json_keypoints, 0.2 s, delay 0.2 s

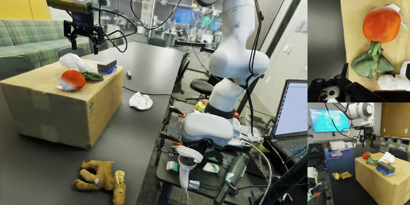R 595 138 403, 0 0 -100, 100 9 0, 89. Camera 179 664 566, 17 -86 -49, -95 -28 15
{"arm": {"points": [595.0, 138.5, 522.8, 541.0, 133.3, 402.6, 649.8, 142.6, 402.9]}}

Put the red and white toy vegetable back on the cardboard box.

{"arm": {"points": [596.2, 139.8, 520.5, 542.2, 134.8, 400.4, 650.9, 143.9, 400.6]}}
